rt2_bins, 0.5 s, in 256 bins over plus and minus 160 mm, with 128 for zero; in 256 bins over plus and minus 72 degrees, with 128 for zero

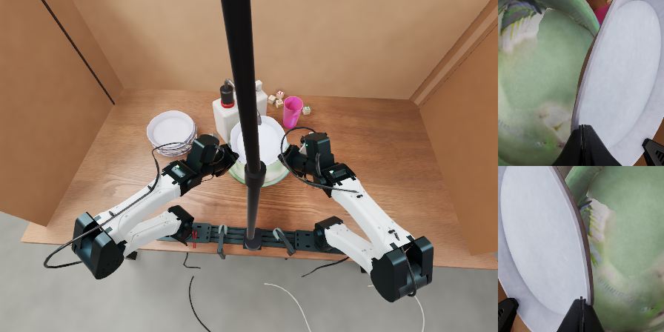R 245 -81 197, 56 57 -60, -14 -65 -75, 2. L 239 78 192, 65 -52 -56, 24 -56 80, 4. Camera -187 6 878, 49 3 -87, 7 -100 1

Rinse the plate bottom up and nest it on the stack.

0 128 129 129 128 127 128 212 128 128 128 126 129 129 255
